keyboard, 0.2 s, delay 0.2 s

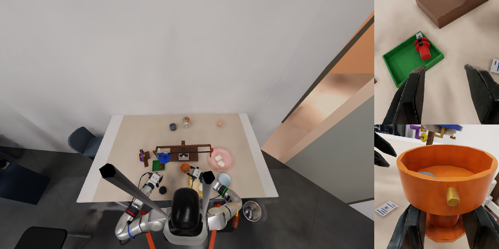R -11 963 375, -88 8 46, 43 -26 87, 32. L -194 1001 347, 35 47 81, 85 20 -48, 39. Camera 1077, 0 78 63, 100 0 0

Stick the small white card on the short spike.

R> x32 L> d13 f5 s7 k5 e5 j2 z6
